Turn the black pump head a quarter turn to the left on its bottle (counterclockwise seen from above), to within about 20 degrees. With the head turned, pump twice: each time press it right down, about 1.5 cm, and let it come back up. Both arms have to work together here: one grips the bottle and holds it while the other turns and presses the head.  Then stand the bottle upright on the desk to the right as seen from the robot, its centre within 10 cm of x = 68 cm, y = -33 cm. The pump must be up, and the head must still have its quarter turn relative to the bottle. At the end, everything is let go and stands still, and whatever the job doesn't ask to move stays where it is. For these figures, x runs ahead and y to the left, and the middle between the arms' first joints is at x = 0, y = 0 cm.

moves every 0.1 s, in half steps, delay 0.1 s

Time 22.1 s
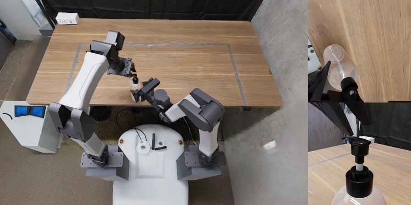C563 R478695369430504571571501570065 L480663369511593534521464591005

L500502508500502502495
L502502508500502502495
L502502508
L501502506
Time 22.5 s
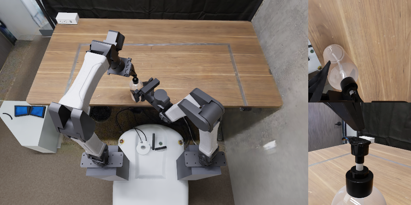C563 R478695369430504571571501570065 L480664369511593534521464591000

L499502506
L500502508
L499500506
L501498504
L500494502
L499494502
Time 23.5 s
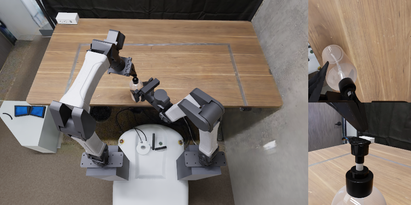C563 R478695369430504571571501570065 L480664370511593534522464591000

L498508500496498501500
L500518500495500503500
L495544489481500509500
L491570478470500513500
L483586465461498517500
L477602454452498522500
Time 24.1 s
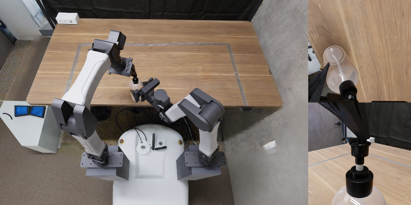C563 R478695369430504571571501570065 L480666370511594531523467592000

L472622443442498526500
L467634432435498530500
L468620434443498528500
L468610434447498527500
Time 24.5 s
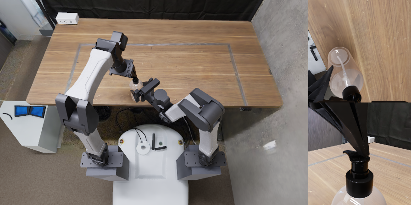C563 R478695369430504571571501570065 L480670370509596525523473594000

L473588445458498522500
L477564456471498515500
L484540467482498510500
L488518476491498506500
L492494485502498501500
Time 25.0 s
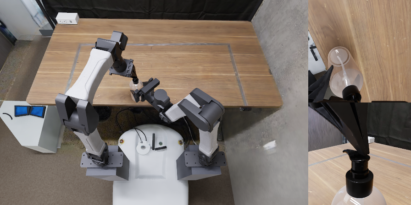C563 R478695369430504571571501570065 L480668370509596527523471593000

L497476497512498497500
L497478497512498497500
L497478497509498496500
L496482493507498496500
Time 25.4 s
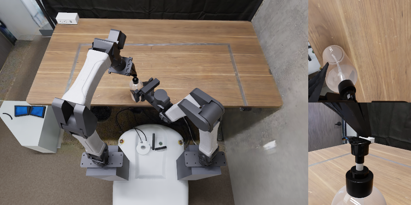C563 R478695369430504571571501570065 L480665371511594533522466591000

L496482491505498497500
L497496488502500500500
L497510486497500503500
L490538476483498508500
L486564466472498513500
L479588456461498517500
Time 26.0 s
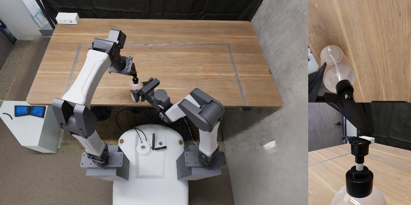C563 R478695369430504571571501570065 L480665371511594533522466591000

L474608444450498522500
L472624435440498526500
L466642424433498530500
L466628424437498529500
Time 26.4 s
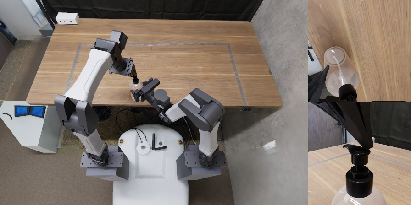C563 R478695369430504571571501570065 L480670371509596527523472593000

L468610425445498527500
L466610428447498527500
L471586437456498521500
L475564448467498516500
L482540459478498511500
L486516468489498507500
L491494478500498502500
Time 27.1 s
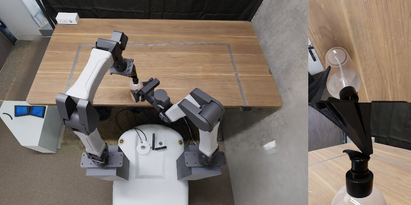C563 R478695369430504571571501570065 L480669371510595528523470593000

L495476489510498498500
L495468487511498495500
L494458485513498495500
L492436473519500491540
